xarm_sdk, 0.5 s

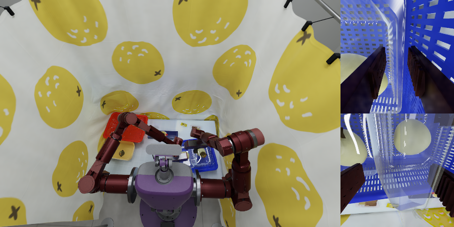R 310 -177 161, 10 19 -98, -16 97 17, 70. L 231 -71 56, 7 -8 -99, -17 98 -9, 23. Camera -116 -42 1310, 54 3 -84, 4 -100 -1
right.set_servo_cartesian([309.5, -177.4, 161.0, 170.3, 7.5, -171.9])
right.set_gripper_position(644)
left.set_servo_cartesian([231.4, -70.9, 56.4, -174.7, 3.3, -169.9])
left.set_gripper_position(213)

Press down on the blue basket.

right.set_servo_cartesian([309.5, -177.0, 156.8, 169.9, 7.3, -171.9])
right.set_gripper_position(626)
left.set_servo_cartesian([232.0, -71.1, 53.1, -174.8, 3.4, -169.9])
left.set_gripper_position(212)
